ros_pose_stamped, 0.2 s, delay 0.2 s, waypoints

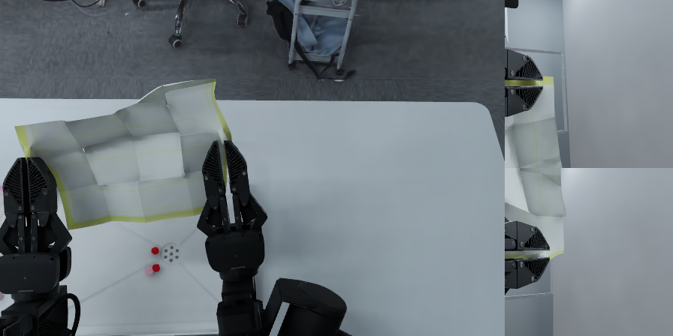R 432 32 307, 79 13 60, 13 -99 5, 10. L 407 283 304, 86 3 51, 6 -100 -4, 9. Camera 152 -3 784, 47 0 -88, 0 -100 0
right_pose: {position: {x: 0.4325, y: 0.0319, z: 0.3068}, orientation: {x: -0.446, y: -0.051, z: -0.892, w: 0.047}}
right_gripper: {position: 0.0097}
left_pose: {position: {x: 0.4066, y: 0.2834, z: 0.3037}, orientation: {x: -0.495, y: 0.002, z: -0.868, w: 0.034}}
left_gripper: {position: 0.0088}

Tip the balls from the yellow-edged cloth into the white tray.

right_pose: {position: {x: 0.4425, y: 0.0155, z: 0.2744}, orientation: {x: -0.566, y: -0.066, z: -0.820, w: 0.056}}
right_gripper: {position: 0.0000}
left_pose: {position: {x: 0.4130, y: 0.2467, z: 0.2720}, orientation: {x: -0.610, y: -0.006, z: -0.792, w: 0.025}}
left_gripper: {position: 0.0000}
